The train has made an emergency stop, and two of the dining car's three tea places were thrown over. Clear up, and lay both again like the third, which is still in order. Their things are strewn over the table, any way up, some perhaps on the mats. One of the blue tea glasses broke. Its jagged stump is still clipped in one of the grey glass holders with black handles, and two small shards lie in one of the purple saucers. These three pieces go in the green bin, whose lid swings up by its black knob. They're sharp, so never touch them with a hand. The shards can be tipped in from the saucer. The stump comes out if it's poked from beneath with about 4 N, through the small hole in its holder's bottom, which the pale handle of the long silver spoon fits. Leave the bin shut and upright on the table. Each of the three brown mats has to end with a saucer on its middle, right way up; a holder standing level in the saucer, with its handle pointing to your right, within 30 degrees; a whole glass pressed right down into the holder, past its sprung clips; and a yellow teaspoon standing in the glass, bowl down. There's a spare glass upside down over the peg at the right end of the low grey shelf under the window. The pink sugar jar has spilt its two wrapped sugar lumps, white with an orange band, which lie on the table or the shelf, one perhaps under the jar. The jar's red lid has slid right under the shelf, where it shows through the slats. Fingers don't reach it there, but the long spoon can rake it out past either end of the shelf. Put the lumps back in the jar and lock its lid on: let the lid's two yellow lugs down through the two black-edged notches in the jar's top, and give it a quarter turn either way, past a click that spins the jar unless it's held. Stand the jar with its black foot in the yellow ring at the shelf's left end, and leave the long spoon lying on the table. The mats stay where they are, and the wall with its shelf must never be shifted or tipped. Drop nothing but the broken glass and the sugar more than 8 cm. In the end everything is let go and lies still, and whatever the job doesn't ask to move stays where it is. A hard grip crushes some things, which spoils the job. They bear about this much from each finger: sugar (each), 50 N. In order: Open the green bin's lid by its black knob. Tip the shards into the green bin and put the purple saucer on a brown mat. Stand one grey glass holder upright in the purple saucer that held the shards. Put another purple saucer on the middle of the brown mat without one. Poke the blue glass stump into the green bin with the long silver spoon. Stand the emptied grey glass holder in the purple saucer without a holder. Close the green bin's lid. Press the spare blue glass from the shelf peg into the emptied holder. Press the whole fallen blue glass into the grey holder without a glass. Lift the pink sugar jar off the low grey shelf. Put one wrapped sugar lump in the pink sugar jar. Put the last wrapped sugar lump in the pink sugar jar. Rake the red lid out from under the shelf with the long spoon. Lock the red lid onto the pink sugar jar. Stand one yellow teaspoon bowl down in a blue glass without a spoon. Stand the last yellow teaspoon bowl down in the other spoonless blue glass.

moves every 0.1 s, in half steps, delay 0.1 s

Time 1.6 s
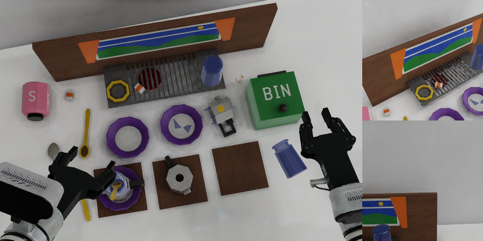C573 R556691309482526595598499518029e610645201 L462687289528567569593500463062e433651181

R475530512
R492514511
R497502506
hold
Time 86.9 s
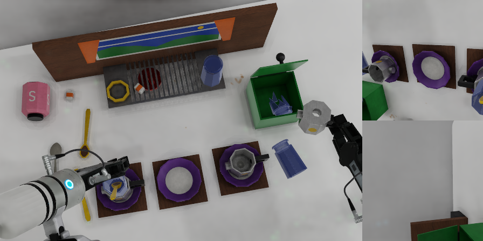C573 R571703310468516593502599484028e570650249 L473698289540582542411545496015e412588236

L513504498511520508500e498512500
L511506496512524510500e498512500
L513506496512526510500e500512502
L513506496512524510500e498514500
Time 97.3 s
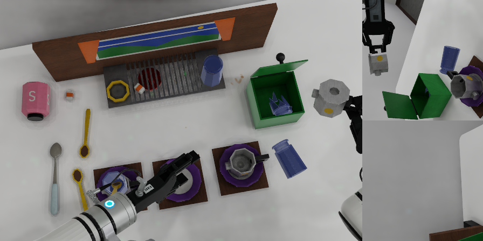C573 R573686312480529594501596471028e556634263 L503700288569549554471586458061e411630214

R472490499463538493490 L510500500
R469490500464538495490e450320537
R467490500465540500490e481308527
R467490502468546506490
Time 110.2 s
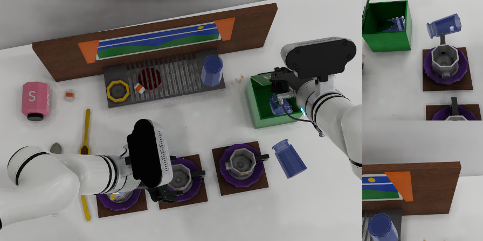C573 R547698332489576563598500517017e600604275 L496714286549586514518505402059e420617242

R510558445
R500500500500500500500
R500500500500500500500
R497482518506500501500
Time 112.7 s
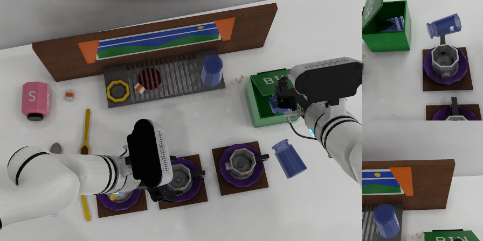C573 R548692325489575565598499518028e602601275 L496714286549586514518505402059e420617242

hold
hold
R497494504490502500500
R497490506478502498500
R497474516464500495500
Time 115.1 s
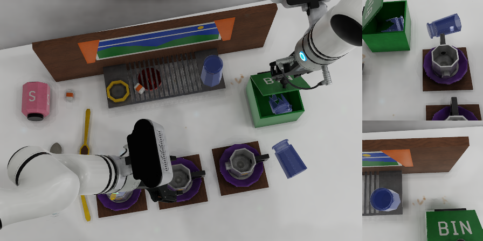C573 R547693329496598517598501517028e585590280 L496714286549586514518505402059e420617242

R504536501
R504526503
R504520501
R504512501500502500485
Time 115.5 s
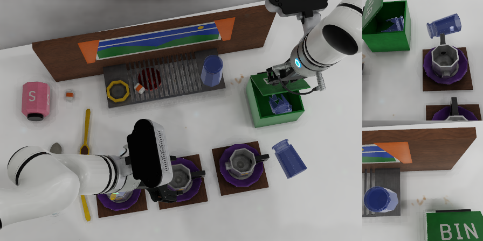C573 R547699329496598517598501518028e583594281 L496714286549586514518505402059e420617242

R504506501500500500485
R504502503500500500490
hold
hold
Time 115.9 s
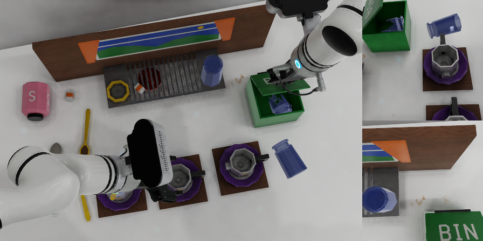C573 R547700329496599517598501517017e584594281 L496714286549586514518505402059e420617242

hold
R500500500500500500507
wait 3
R500504498508500501500
R501506494514500503500
R504510489524498502500
R505514487530498504500
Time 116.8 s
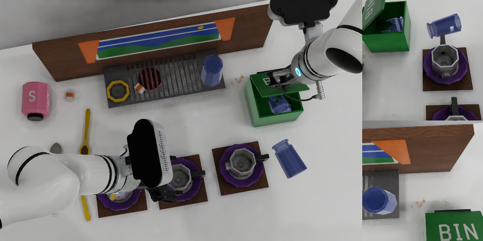C573 R547701328495597524599501515017e586593280 L496714286549586514518505402059e420617242

R504520478526494503500
R506524479524494502500
R507538475512494500500
R507550473503494496500
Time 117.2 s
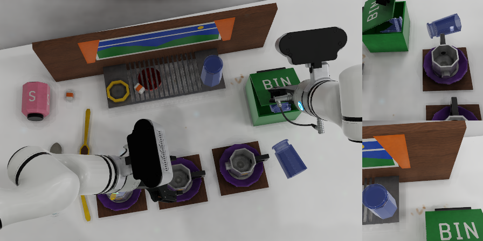C573 R548706325492591541599502516017e590592279 L496714286549586514518505402059e420617242

R506544481
R504534489
R503518494500500500514
R502506498500500500512
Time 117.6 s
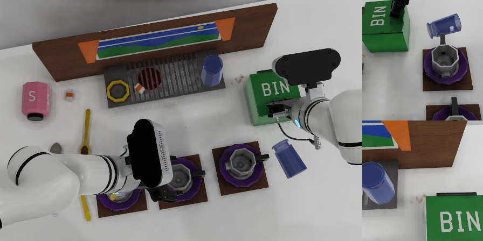C573 R548713322492590542599501517018e590599279 L496714286549586514518505402059e420617242

R504500501500500498508
hold
hold
hold
hold
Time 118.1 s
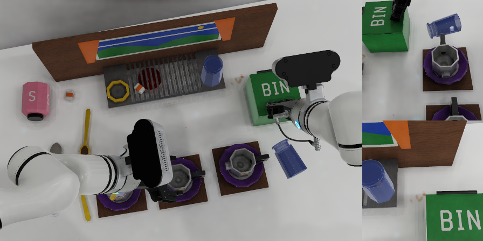C573 R548714321492590542599501517028e590599279 L496714286549586514518505402059e420617242

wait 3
R501484496
R501470492
R501450492500500502530
R502438490500502502530
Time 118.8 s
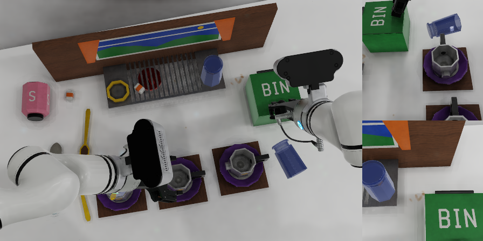C573 R549710320492591541598500518033e590596279 L496714286549586514518505402059e420617242

R473446511508504500519
R446462529514506499500
R416490537516502499500
R408510548520500500500
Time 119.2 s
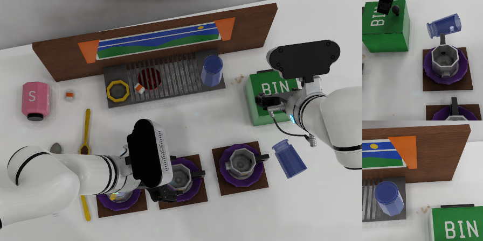C573 R543701323495588547599498514057e585591280 L496714286549586514518505402059e420617242

R398504544524494504500
R397492538527488507500
R412488534527486507500
R429492530525484509500
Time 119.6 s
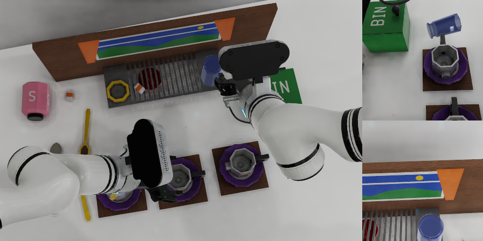C573 R523700333490578562598499517057e571599281 L496714286549586514518505402059e420617242

R459508523515490505500
R483526515507494503500
R493520507
R500510500
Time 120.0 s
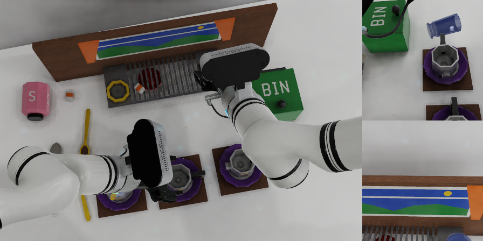C573 R516702337483570569597500524057e567605280 L496714286549586514518505402059e420617242

hold
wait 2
R499514504
R498528510
R498540512
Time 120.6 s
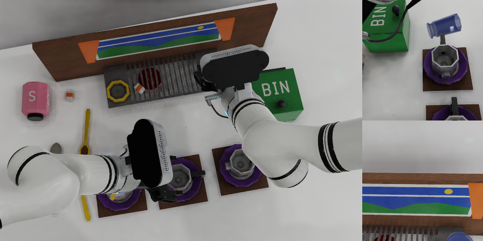C573 R516704338482570569597501524057e567608279 L496714286549586514518505402059e420617242

R495544513
R494542511
R494536509
R497526507
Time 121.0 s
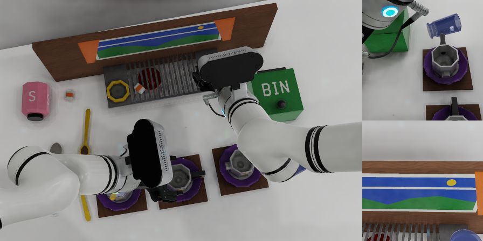C573 R515712341482570569597501524057e564614278 L496714286549586514518505402059e420617242

R499520506
R500510502500498498460
R498504498498498498460
R498502500500500500460
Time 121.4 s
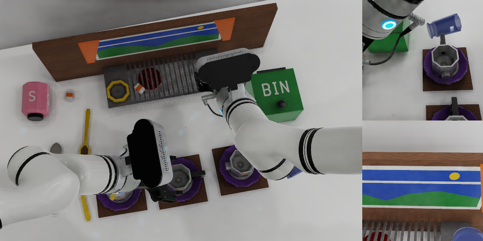C573 R515715342483570569597500524043e563616276 L496714286549586514518505402059e420617242

R500500500500500500460
R500500498500500500460
R500500498500500500460
hold
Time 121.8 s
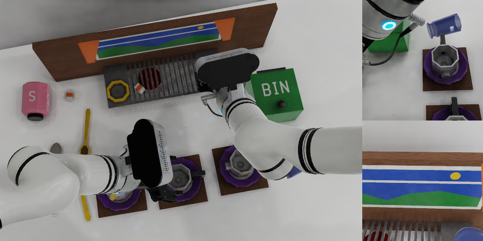C573 R514715342483570569597500524041e563616276 L496714286549586514518505402059e420617241

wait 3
R500486500 L497488504493492493500
R500470500 L494476509485484485500
R501450506 L484460519475474479500
R501440506 L481446523468468474500
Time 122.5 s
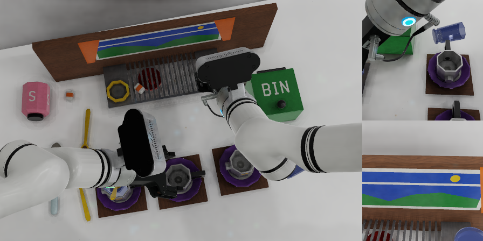C573 R515712341482571568597500525041e564613278 L496710288554583512525497403059e419618240

R498430502494502509490 L476430530464462467500
R496424497486504518490 L472424529462460464500
R496436487474510532490 L474422532462460464500
R491452474465514544490 L478422532460462464500
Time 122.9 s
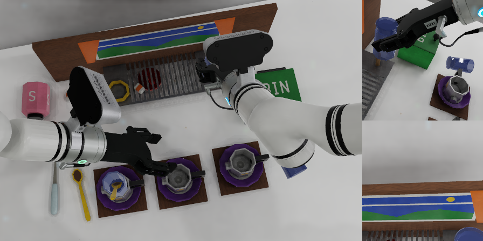C573 R514700339477574563597511522041e570600281 L491695294570571509545465418059e418618238

R490470466461516548490 L498442532465466467500
R492480464461516548490 L519458530471470470500
R491486462461516548490 L532486516479482480500
R491492460461514548490 L535506511490490490500
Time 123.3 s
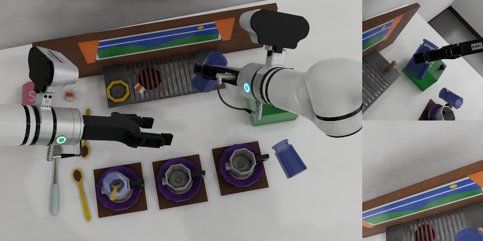C573 R511695331456579544588547504041e583593281 L491684301582557512552438441059e420620239

R491494462461514548490 L526508503495496495500
R489492463461516548490 L510502500
R485490463463514548490
R485494461463514548490
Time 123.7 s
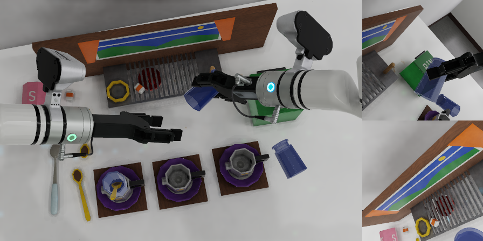C573 R509694322434570527567571478041e589593280 L494685302583554513551434445059e422622240

R488498457461514548490
R486498457461512548490
R488498457463512548490
R488498455463512548490
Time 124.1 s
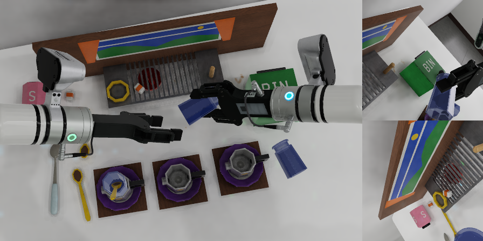C573 R506693314415550518536579450041e593605277 L494685302583554513551434445059e422622240

R487498459463512546490
R487496463466512542490
R491496474473508534490
R493494484481506527490
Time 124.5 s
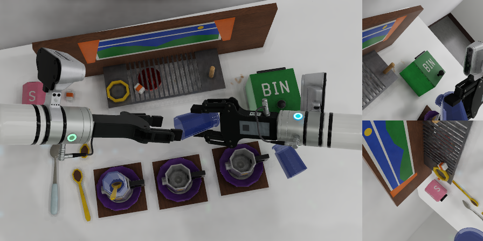C573 R504692306405526516507569428041e594622272 L494685302583554513551434445059e422622240

R495496493492504513490
R497498495
R499494504
R500494508
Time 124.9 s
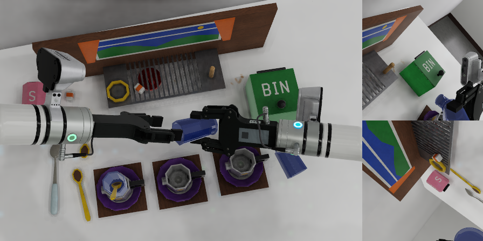C573 R504692304403520516501565424041e592629268 L494685302583554513551434445059e422622240

R499494506
R499494506
R499496504
hold
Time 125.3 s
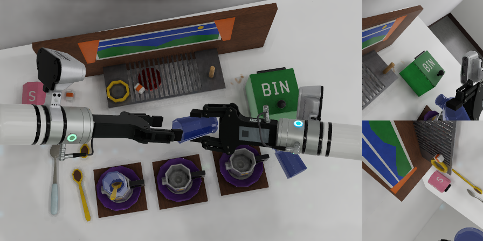C573 R504692304403520516500565424041e592629268 L494685302583554513551434445059e422622240

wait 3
L514510503502502500500
L528518505
L535524509504500503500
L535526511
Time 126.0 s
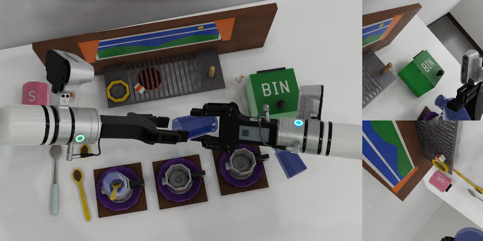C573 R504692305403519516500565424041e592629268 L498687302583554513551435444059e424623241

L527520507504502501500
L521516506
L511508506502500502460
L503502505502500502460
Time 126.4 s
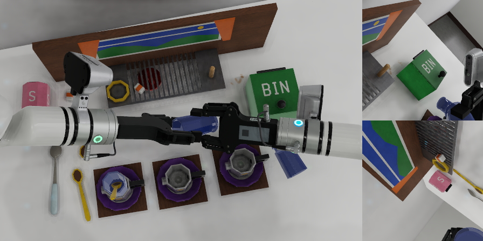C573 R504692305403519517500565424040e592629268 L503691303583554513551435443053e427626242

L497500504502500502460
L495502505502500502460
L495502505502500502460
L495502505502498502460
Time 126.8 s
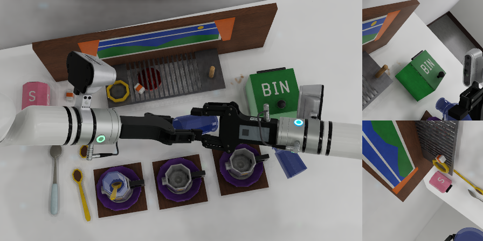C573 R504692305403519517500565424041e592629268 L504690303583554512551435443043e427626242

L495502503
L495502503
L495504503
L495502503
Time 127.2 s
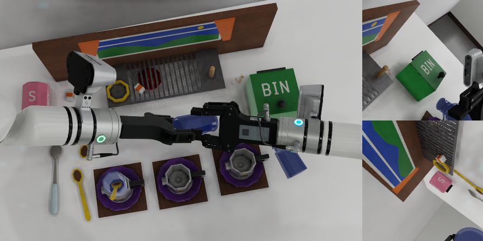C573 R504692305403519517500565424040e592629268 L504690303583555513551436443043e427626242

L495502503
L497502504
L497502504
L497502504
L497502504
L497502504
L497502504
L497502504
L497502504
R500500498500498500514 L497502504
R500500498500500500510 L497502504
R500500498500500500508 L497502504
R504506509 L510492492
R504504511 L510492492
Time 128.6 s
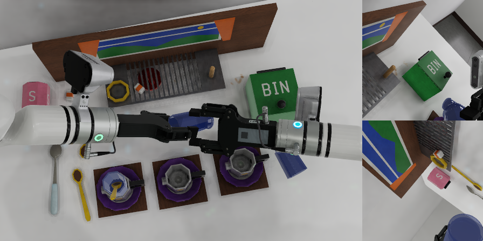C573 R503691304403519515500565424049e592629268 L502692304582556515553437443043e426625242

R501504506 L505496495
R514500499500500500508 L501498494489490504490
R530494493500500500508 L499498494480480508490
R550494491500500498506 L492494488472468517490
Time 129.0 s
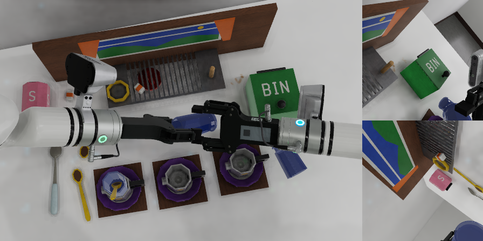C573 R505691304403519516500565424054e593628268 L504691302581558514556434450043e425623242

R561492491 L487494483465458524490
R572500487521490486500 L487490481465456526490
R577508482540482473500 L488490486464456528490
R570516483548478460500 L492492488464458528490
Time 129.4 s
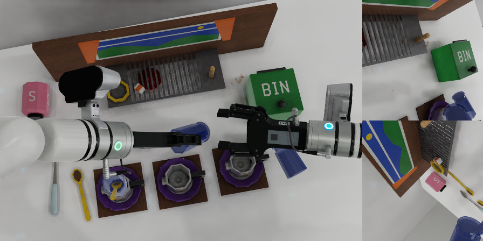C573 R517690302404524514508573432057e601622268 L502692297564574517576435494043e420608244

R560524483553478455500 L496490489464458528490
R554524486552478453500 L499496486465458526490
R551526487550480450500 L500504480463460526490
R547520490546480450500 L500516476459458525490
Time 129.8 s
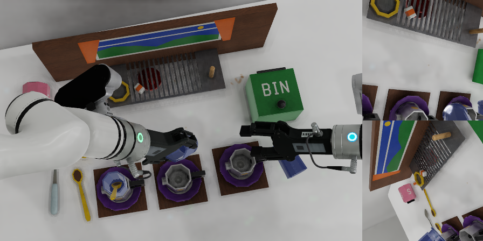C573 R529696298414549512544584468057e609606270 L499693293543590511580456540043e431590253

R549522487541480447500 L503524474457456524490
R549520491537480444500 L503538472459460523490
R549522489533480443500 L505548472459462521490
R553522488527478442500 L504548478471474515490
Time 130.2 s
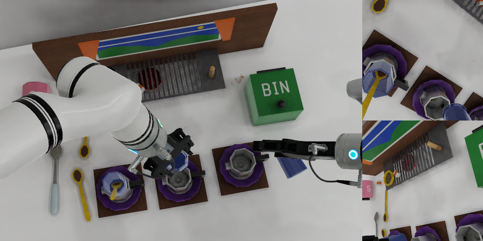C573 R538701295436574519576565502057e614593267 L498699289526596494566487574043e446591260

R560528483519478441500 L507544483482484509490
R557528488515470442500 L504526489491492504490
R550528491513466443500 L503510493
R539534497509468451500
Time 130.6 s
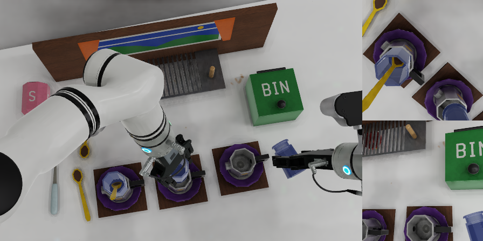C573 R551706292468592522593526525057e612590269 L499705287522597486558499582043e454598262

R529540497503468460500e412498547
R518540501501478474500e429508533
R503534505501488486500
R500520500501494494500
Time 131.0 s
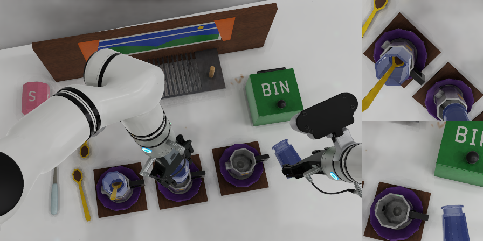C573 R556714292488597520590502543057e598589277 L499705286522597486558499582043e454598262

R500506500
hold
hold
hold
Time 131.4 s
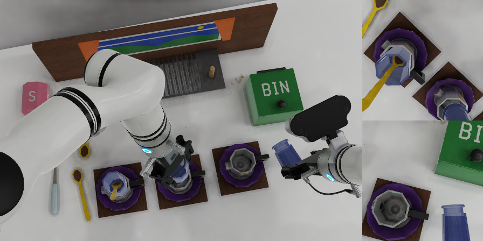C573 R556716292489597521590500544057e596591278 L499705286522597485558499582043e455599262

L500512498500500502507
L503526496
L503536494
L500540498
L498538500
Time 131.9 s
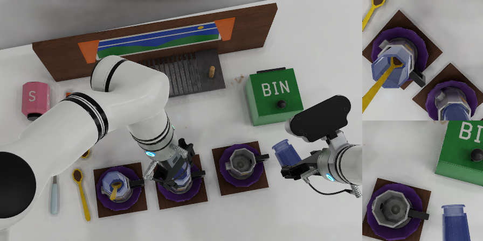C573 R556716292489597521590500544057e596591278 L499710286521597485558500582043e456602262

L498534498
L500526498
L500522500
L498512500500502502514
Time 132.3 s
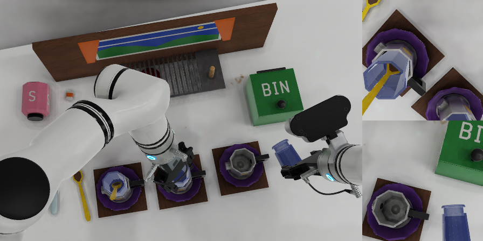C573 R556716292489597521590500544057e596591278 L499716286521597485557500582043e458606261

L498506498500502502510
L498502498500500500506
hold
L497502504
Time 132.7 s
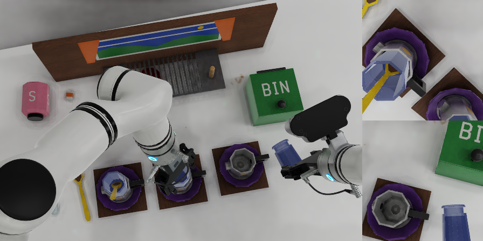C573 R556716292489597521590500544057e596591278 L500717285521597485558501582053e459608261

L497502504
hold
hold
hold
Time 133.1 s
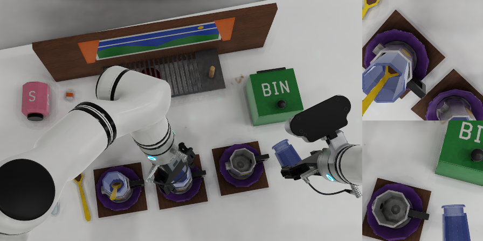C573 R556716292489597521590500544057e596591278 L499717286521597485558500582053e458607261

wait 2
R500516500 L498488502
R500530500 L498476502
R503540496 L495462505
R501544496 L495454507
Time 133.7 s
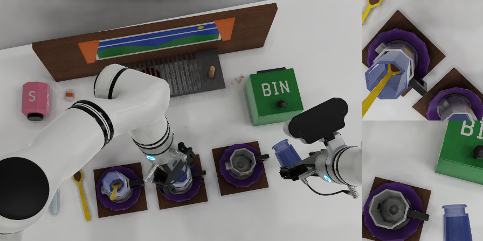C573 R556720292489597521590500544057e595595278 L499714286521597485558500582053e457606261

R499542496e487536502 L495460507
R498538498e485530503 L497468506
R500528498 L500482502
R501522496 L502490502
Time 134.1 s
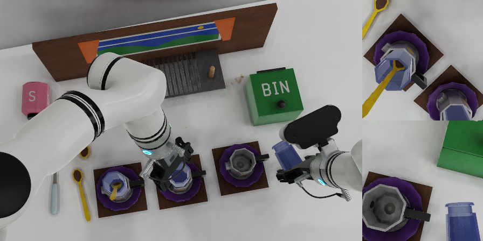C573 R556727292489597521590500544057e594601278 L498708286520597485558500582053e455601262

R503512496498500498460 L502496500
R502504498498500498460
R500500502500500500460
R502500500500500500460
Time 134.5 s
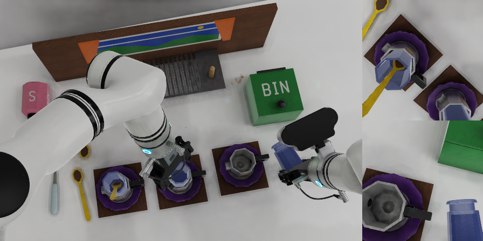C573 R556729292490597520590500544041e593603278 L498707286520597485558500582053e455600262

R502500500500500500460
R502500500500500500460
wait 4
R500480500 L485498505503488496509
R500460500 L472494511503476494509
R493442503491518515490 L445492522504460491506
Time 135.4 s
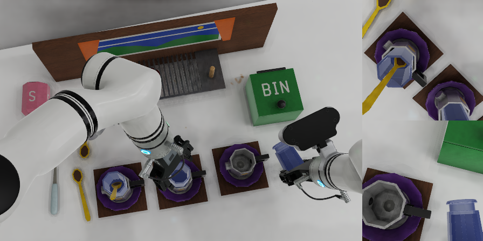C573 R557727291490597520590500544041e594600278 L497706287523596487553499585058e451599261

R487436504482536529490 L430492528505448487500
R484442511477546536490 L415490533505438487500
R476452510474550540490e448428508 L412488536505434485500
R464458518476554542490 L409490538507432485500
